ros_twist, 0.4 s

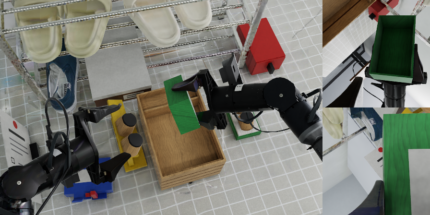R 363 -52 283, 37 76 -53, -59 -25 -77, 76. L 298 107 339, 44 -80 -41, 70 2 71, 99. Camera 19 79 997, 43 -10 -90, -22 -98 0

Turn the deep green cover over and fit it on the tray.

right_twist: {linear: {x: 0.018, y: -0.098, z: -0.020}, angular: {x: -0.58, y: -0.32, z: 0.19}}
right_gripper: {position: 0.065}
left_twist: {linear: {x: 0.000, y: 0.001, z: -0.001}, angular: {x: -0.01, y: 0.00, z: 0.00}}
left_gripper: {position: 0.100}
